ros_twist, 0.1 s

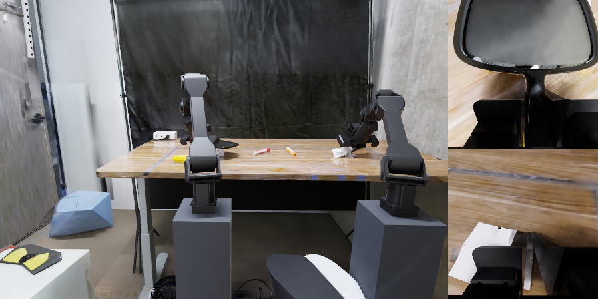R 616 -388 20, 62 14 -77, 19 -98 -2, 7. L 503 309 29, 39 -29 -87, -54 -84 3, 10. Camera -634 166 301, 97 5 -22, 5 -100 -1

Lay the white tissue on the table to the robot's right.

right_twist: {linear: {x: 0.000, y: 0.000, z: 0.000}, angular: {x: -0.06, y: 0.01, z: -0.01}}
right_gripper: {position: 0.000}
left_twist: {linear: {x: 0.000, y: 0.000, z: 0.000}, angular: {x: 0.00, y: 0.00, z: 0.00}}
left_gripper: {position: 0.000}
